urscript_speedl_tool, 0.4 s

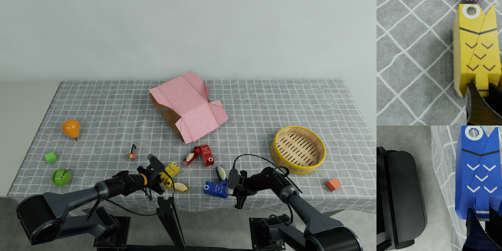R 141 879 284, -52 84 14, 27 1 96, 12. L -141 888 342, 37 86 36, 70 0 -71, 12. Camera 939, -2 82 57, 100 2 0

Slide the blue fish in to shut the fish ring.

speedl(in_tool([0.019, -0.021, 0.020, 0.03, 0.00, -0.05]), a=5) # right
rq_move(255) # right
speedl(in_tool([0.002, 0.006, -0.002, 0.01, -0.02, -0.03]), a=5) # left
rq_move(255) # left
